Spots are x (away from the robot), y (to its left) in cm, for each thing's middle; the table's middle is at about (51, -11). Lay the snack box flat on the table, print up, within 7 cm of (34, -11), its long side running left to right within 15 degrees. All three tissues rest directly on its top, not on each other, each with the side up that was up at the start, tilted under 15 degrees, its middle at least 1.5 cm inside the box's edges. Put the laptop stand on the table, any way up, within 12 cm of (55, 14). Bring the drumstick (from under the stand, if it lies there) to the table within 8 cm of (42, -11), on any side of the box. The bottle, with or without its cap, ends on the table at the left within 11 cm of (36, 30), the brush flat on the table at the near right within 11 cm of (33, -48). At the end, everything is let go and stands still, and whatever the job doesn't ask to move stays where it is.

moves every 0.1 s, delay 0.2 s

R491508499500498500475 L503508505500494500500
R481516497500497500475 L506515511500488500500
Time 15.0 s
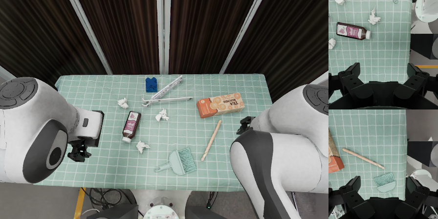C566 R564649282498600497494497400085e558564165 L440648287499600500495500400085e433564170

R474523496500496500479 L508523515500486500500
R474523497501497499489 L508523516500485500500
R475522498501497500500 L507521515500485500500
R474523497501496500500 L508521515500485500500
R475523497500496500500 L509522516500484500500
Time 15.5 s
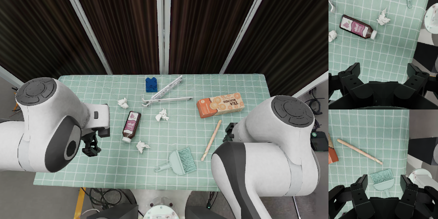C566 R552659280499600498501498400060e559564166 L443658293499600500520500402085e436561179

R475522498500497500500 L508521516500484500500
R475522498500497500500 L508521516500485500500
R475523498501496500500 L508521516500485500500
R475523497501496500500 L509521515500484500500
R474522497500497500500 L508521515500484500500
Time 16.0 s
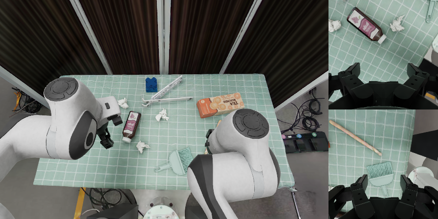C566 R538672278499600498509498400060e560561172 L448670301499600500550500414085e438557194

R474522497500497500500 L508521516500485500500
R474522498500496500500 L508522516500485500500
R474523497501496500500 L508522516500485500500
R474523497500496500500 L507521516500485500500
R474523497500497500500 L507521516500484500500
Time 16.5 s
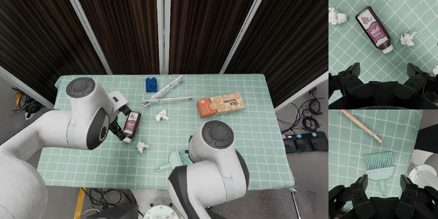C566 R525683276499600498517499401060e558559182 L452681309500600500573500431085e439557209

R475523497500497500500 L508521516500484500500
R474522498501496500500 L508522516500485501500
R474522497501496500500 L508522516500485501500
R476520498500497500500 L507520515500486500500
R480517499500498500500 L506517512500489500500
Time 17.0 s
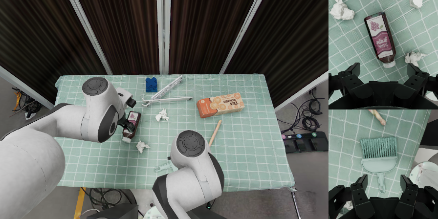C566 R513693274500600499523499403060e554557193 L456691316500600500588500453085e438559222

R484513500500498499500 L504512509500491500500
R491507500 L502506506500495501500
R492506499500499500500 L502506505500496500500
R493506500 L502507505500495500500
R491508499500498500500 L503508505500495500500
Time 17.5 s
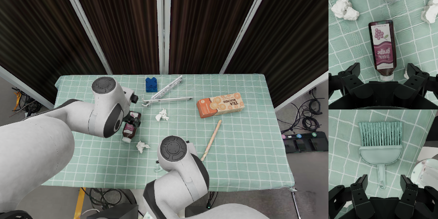C566 R507699273500600499526499403060e551557202 L458697320500600500594500466085e438561231

R492507500 L503507505500496500500
R494505501 L502504504500496500500
R494505500 L501505504500496500500
R494506500500499500500 L501506504500497501500
R494505500 L502506504500497501500
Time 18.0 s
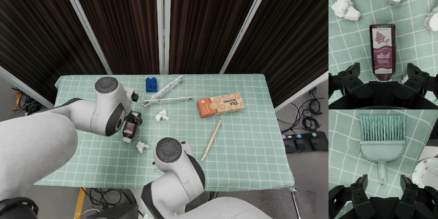C566 R503702273500600499528499404060e549557206 L459700322500600500596500474085e437562235

R497503500 L501503502
hold
hold
hold
hold
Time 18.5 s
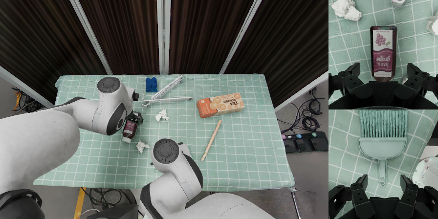C566 R502704273500600499529499404060e548558211 L459701323499600500597500476085e437564239

R502510502 L500510501
R504520502 L500521501
R505526502 L501528501
R504522502 L500524502
R503515502 L500516502
R502508502 L500508502
R501508501 L501508501
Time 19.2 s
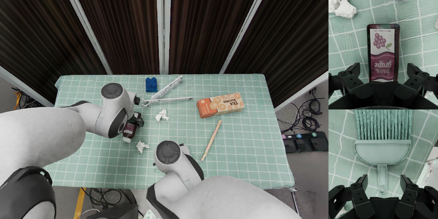C566 R504713273500600499529499404060e546560220 L459712323499600500597500476085e437567245

R501508502 L500508501
R501510501 L500510501
R501509501 L500510501
R501506501 L501508501
R500507500 L500507501
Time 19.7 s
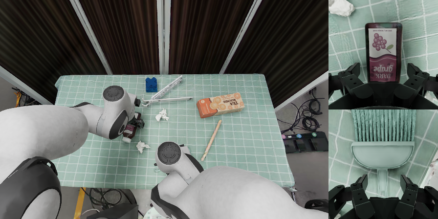C566 R504717274500600499529499404060e546562226 L459716323500600500597500476085e437569248

R501508501 L500508501
R500506501 L500505501
R500502501 L501502501
hold
hold
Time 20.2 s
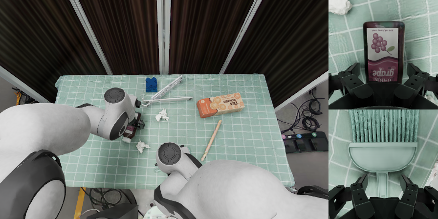C566 R504720274500600499529499404060e545563228 L459718323500600500597500476085e437570250

hold
hold
hold
hold
R501499500501499500460 L500500500500500500460
R500499500501499500460 L500500500500500500460
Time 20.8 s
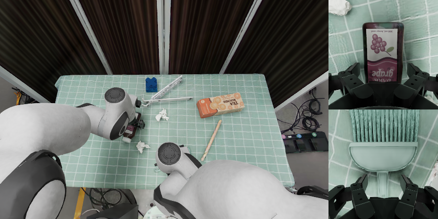C566 R504719274500600499529499404058e545563228 L459718323499600500597500476083e437570250

R500500500500500500460 L500500500500500500460
R500501500500500500460 L500500500500500500460
R500501500500500500464 L500500500500500500460
R500501500500500500473 L500500500500500499460
R500488500500500500480 L500483500500500499460
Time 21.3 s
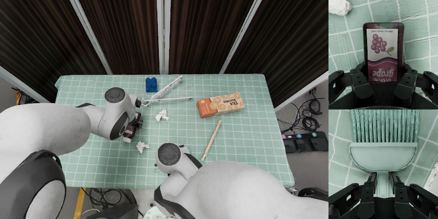C566 R505719274501600500529500404020e545562226 L459718323499600500597500476059e437569248

R500476500500500500480 L500466500500500500460
R500479499500500500480 L500469500
R500493497 L501487498
R500505498 L501507498
R500503501 L500505501
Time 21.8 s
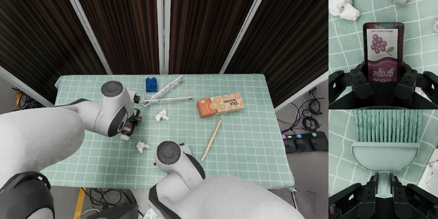C566 R504713273501600500529500404020e547560219 L459709323499600499597501476059e437566242

L500497503
L500496501
hold
hold
hold
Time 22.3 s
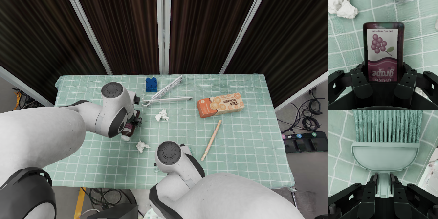C566 R504713274500600500529500404020e546560220 L459710323499600499597501476059e437566243

hold
hold
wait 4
R512497502 L491501496
R523494503 L482501492
R534493503 L474501489
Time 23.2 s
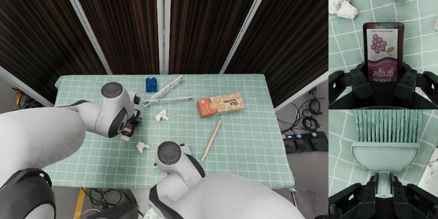C566 R505713274500600500529500404020e547560219 L459709322499600500597500476059e437566242

R534495502 L474500489
R533499502 L476500489
R534500503 L476501489
R534500503 L474501489
R534499503 L475501489
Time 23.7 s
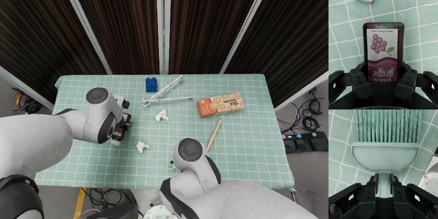C566 R525711276501600500529499404020e551558213 L444710316499600499597500476059e434564238

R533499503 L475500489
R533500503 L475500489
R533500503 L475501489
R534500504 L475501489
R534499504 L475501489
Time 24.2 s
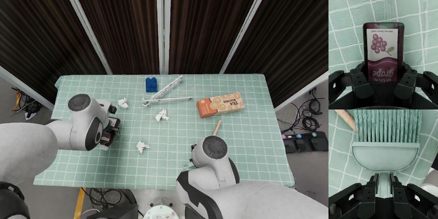C566 R540711277500600500529500404020e554557212 L432710311499600500597500476059e432562235

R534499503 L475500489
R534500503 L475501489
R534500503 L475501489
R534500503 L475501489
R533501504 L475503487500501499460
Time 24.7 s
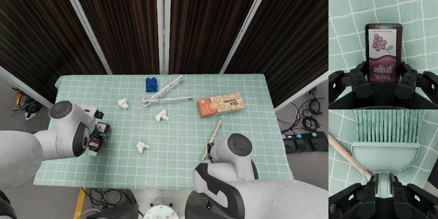C566 R558711279500600500529500404020e558557212 L419710305499600500597501476051e429561232

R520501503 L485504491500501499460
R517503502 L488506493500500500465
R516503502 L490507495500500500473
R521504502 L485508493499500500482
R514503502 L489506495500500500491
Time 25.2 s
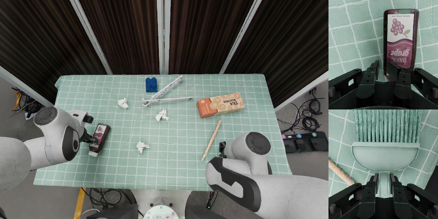C566 R571711280500600500529500404020e561558214 L409712301500600500597500476007e427561231

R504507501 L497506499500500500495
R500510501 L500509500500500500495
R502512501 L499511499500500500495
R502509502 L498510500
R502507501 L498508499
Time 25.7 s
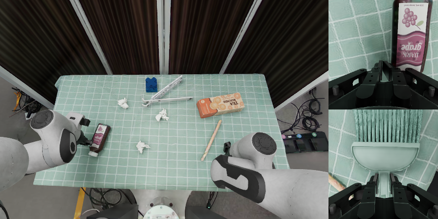C566 R573715281500600500529500404020e563559219 L407714300500600501597500476005e425562233

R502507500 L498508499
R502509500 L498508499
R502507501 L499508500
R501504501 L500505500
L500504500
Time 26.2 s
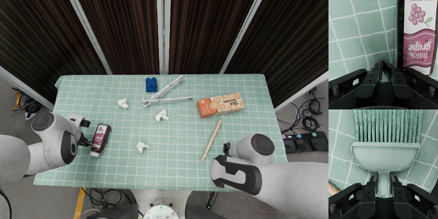C566 R574719281500600500529500404020e563560224 L406717299500600501597500476005e424563235

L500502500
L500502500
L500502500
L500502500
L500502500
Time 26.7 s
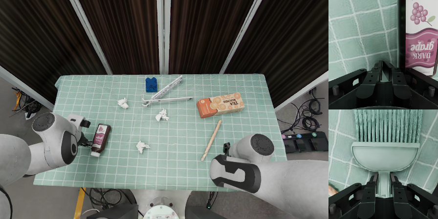C566 R574719281500600500529500404020e564561225 L406717299500600501597500476005e424564236

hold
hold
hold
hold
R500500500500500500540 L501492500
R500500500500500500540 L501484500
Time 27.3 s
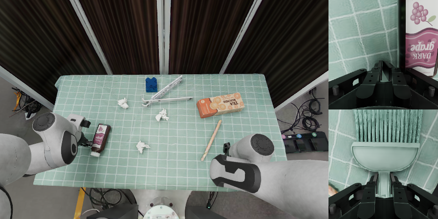C566 R574719281500600500529500404020e564561225 L406718299500600500597500476005e424563235

R500500500500500500540 L500475500
R500500500500500500540 L500473499
R500491507500501500540 L503477499
R500482513500501500537 L507480501
R500479523499501500527 L512485503499499500495
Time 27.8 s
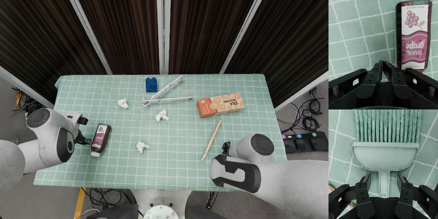C566 R574718282500600500529500404058e563560224 L407708300500600500597500476005e427560228

R500484527499501500518 L514488505499498500495
R500492532499501500509 L515492506
R500494532 L513493506500498500495
R499494532499502500500 L513494505
R500493532 L513495505500498500495
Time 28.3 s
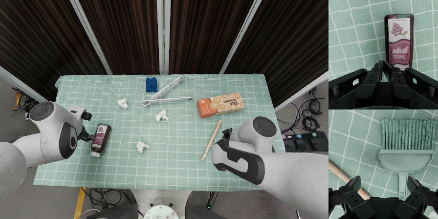C566 R575711296500600500528500404085e563560224 L414703303500600500598500478005e430559224

R500493532 L512495505
R500493532500501500500 L510496504
R499493532 L509496503500499500495
R499494532499502500500 L508496503
R500494533 L507496503
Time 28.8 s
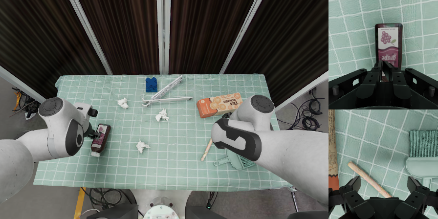C566 R575707313500600500526500403085e563563232 L420702305500600500598500480005e432559224

R500494534499502500500 L506496503499499500495
R500495533 L504497501
R499495532 L502498501
R500496533500502500500
R500495533
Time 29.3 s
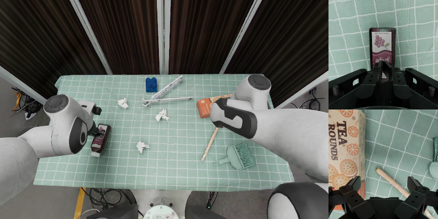C566 R575704332500600500523500403085e564568241 L423701306500600499598500481005e432559224

R500496530
R500497525
R500497520499502500500
R500498511
R500498509
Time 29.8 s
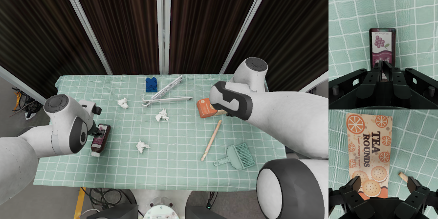C566 R575702345500600500521500402085e564573248 L423701307500600499598500481005e432559224

R500498509
R501498510
R500499509
R500499507
R500499507
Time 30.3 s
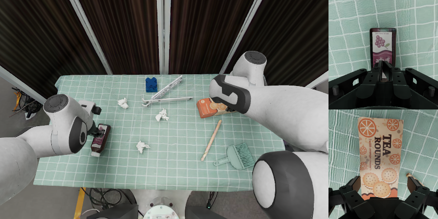C566 R575702350500600500521500402085e564575251 L423701307500600499598500481005e432559224

R500498507
R500498506
R500499503
hold
hold
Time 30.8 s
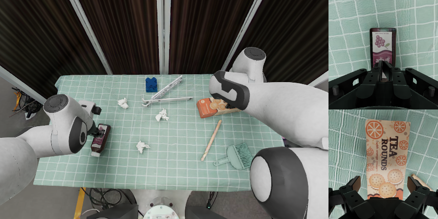C566 R575701352500600500521499402085e564576252 L423701306500600499598500481005e432559224

hold
hold
L500500500500500500540
L500500500500500500540
R500502498500501500500 L500500500500500500540
R500505497500502500500 L500499500500500500540
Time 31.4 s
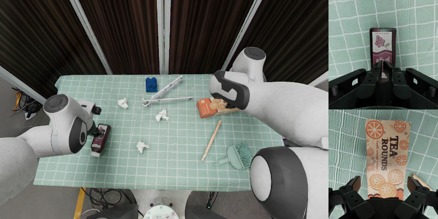C566 R575701352500600499521499402085e564576253 L423701306500600499598500481016e432559224

R500509497 L500499500500500500540
R500512498501501500500 L500500500500500500540
R500515499 L501501500500500500540
R500515500 L501501500500500500536
R500514501 L500511500501500500528
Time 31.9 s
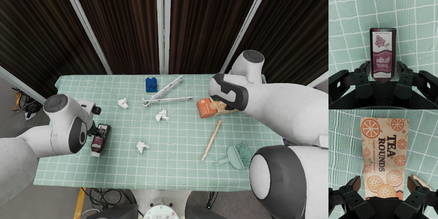C566 R575706351500600499518499402085e564577254 L423701306500600499598500481057e432559225

R500513501 L499522501501499500519
R499513501 L498529501501500500511
R499511502 L498525502
R500509502 L498517502
R501505501 L499509502
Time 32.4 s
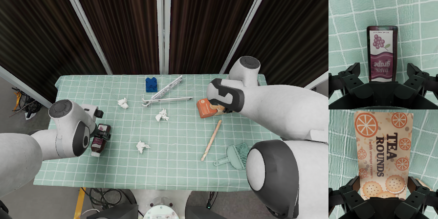C566 R575712351500600499518499402085e564580256 L423710306500600500598500481085e430561231

R500504501 L499509502
R500504501 L499509502
R499505501 L500510501
R500506501 L500509501
R500505501 L500508502
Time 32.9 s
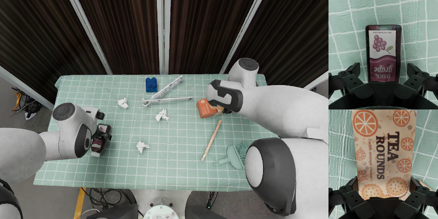C566 R575714351500600499518499402085e564581258 L423715306500600500598500481085e428563236

R500504501 L499508501
R500504501 L500509501
R500503501 L500506501
R500503501 L500503502
L499501502
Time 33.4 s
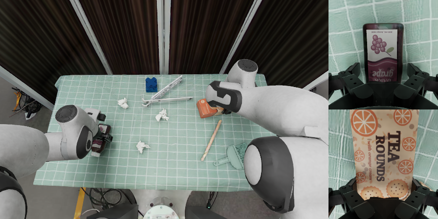C566 R575716351500600500518499402085e565582258 L423718306500600500598500481085e428565239

hold
hold
hold
hold
hold
hold
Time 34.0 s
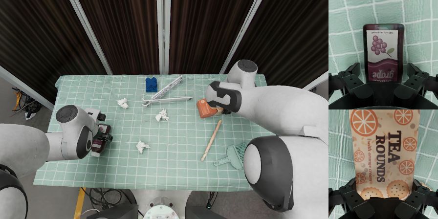C566 R575716351500600500518500402085e565582259 L422718306500600500598500481085e428565240

hold
hold
R500500500500500500460 L500500500500500500460
R500499500500500500460 L500500500500500500460
R500500500500500500460 L500500500500500500460
R500502500500500500460 L500500500500500500460
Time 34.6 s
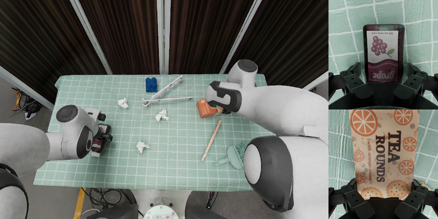C566 R575715351500600500518500402076e565582259 L422718306500600500598500481068e428565240

R500502499500500500460 L500500500500500500460
R500502499500500500460 L500500500500500500460
R500484499 L500483500500500500460
R500467499 L500465500500500500460
R500470498 L501468500
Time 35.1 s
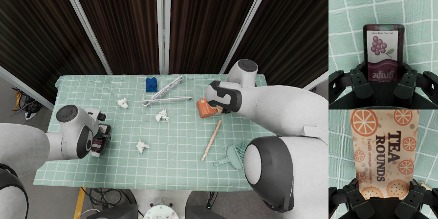C566 R575713352500600500518500402076e564581257 L422715307500600500598500481059e428564238

R500487497 L501486498
R500507497 L501506498
R501505499 L500504501
R500496500 L499496502
R500496499 L500498499
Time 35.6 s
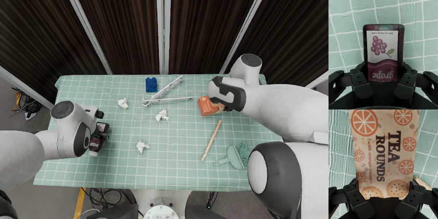C566 R575708351500600500518500402076e564578255 L422710307500600500598500481059e430561232

R500498498 L501502498
R500499499
R500499499
R500499499
R500499499
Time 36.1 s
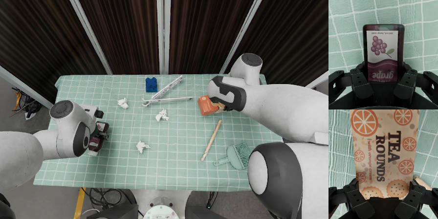C566 R575708351500600500518500402076e564577254 L423710306500600500598500481059e430561231

R500499499
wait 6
R491499490500501500490 L500499500
R482498480
R474496473500502500490
R474496474
R477497475500502500490
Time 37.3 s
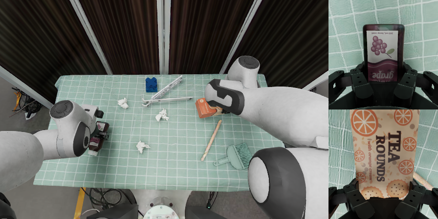C566 R567706343500600499516499401076e562574250 L423710307500600500598500481059e430561232

R477498475
R475498474501501500490
R475497475501502500490
R476497474
R476497475500502500490
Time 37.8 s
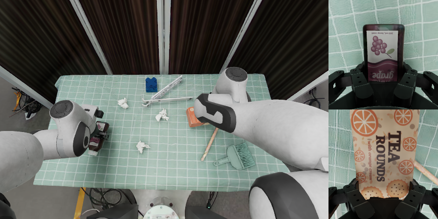C566 R554705330500600499513499401076e558568241 L423710307500600500598500481059e430561231

R475497475
R475497475501501500490
R476497475501502500490
R477497475
R476497475500502500490 L496501499
